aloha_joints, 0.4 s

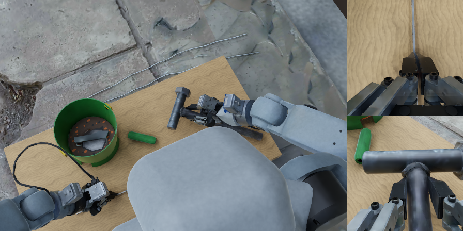R joints -72 33 3 102 28 -10 -18, 412 -184 216, 55 56 -63, 75 -65 8, 25. L joints -9 -34 103 -99 -39 -6 16, 278 116 160, -1 -64 -77, -100 0 2, 2. Camera -29 67 1481, 33 -16 -93, -43 -90 0
[-0.164, -0.588, 1.798, -1.724, -0.685, -0.109, 0.285, 0.02, -1.258, 0.579, 0.044, 1.788, 0.493, -0.182, -0.313, 0.25]

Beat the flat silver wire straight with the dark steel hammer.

[-0.164, -0.588, 1.798, -1.724, -0.685, -0.109, 0.285, 0.00, -1.182, 0.637, 0.039, 1.680, 0.543, -0.233, -0.373, 0.00]
